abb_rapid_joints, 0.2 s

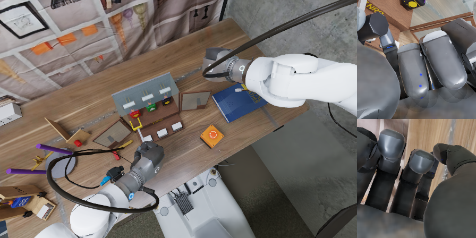R joints -6 -67 -38 -122 -55 30 61, 593 -277 305, 41 -65 -64, -84 -54 0, 0, tips -37 -156 230, -40 -162 231, -11 -127 172, 11 -127 167, 23 -134 139. L joints 21 57 39 -129 100 -54 2, 498 69 190, 88 2 -47, -2 -100 -9, 19, tips -69 150 218, -70 181 220, -32 148 128, -13 151 125, 2 166 111. Camera 351 12 776, 29 -16 -94, -47 -88 0
T_ROB_R: MoveAbsJ [-6.0,-67.0,-38.5,-122.1,-54.6,30.2,61.1], vmax, fine, tool0;
T_ROB_R: g_MoveTo 0.0;
T_ROB_R: Set_thumb [-36.9,-156.3,230.1];
T_ROB_R: Set_index [-39.9,-161.6,231.1];
T_ROB_R: Set_middle [-10.8,-127.3,172.5];
T_ROB_R: Set_ring [10.7,-126.8,166.8];
T_ROB_R: Set_little [22.9,-134.0,139.4];
T_ROB_L: MoveAbsJ [20.7,57.2,38.7,-128.9,100.3,-53.9,2.3], vmax, fine, tool0;
T_ROB_L: g_MoveTo 19.4;
T_ROB_L: Set_thumb [-68.5,149.9,218.4];
T_ROB_L: Set_index [-69.9,180.6,220.2];
T_ROB_L: Set_middle [-32.2,148.3,127.6];
T_ROB_L: Set_ring [-12.9,150.6,125.2];
T_ROB_L: Set_little [1.7,166.0,111.4];

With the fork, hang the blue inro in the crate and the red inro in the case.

T_ROB_R: Set_index [-39.7,-161.0,230.7];
T_ROB_L: MoveAbsJ [28.0,59.0,37.9,-133.6,98.3,-50.3,-6.8], vmax, fine, tool0;
T_ROB_L: g_MoveTo 0.0;
T_ROB_L: Set_thumb [-68.6,149.6,218.6];
T_ROB_L: Set_index [-69.9,180.5,220.2];
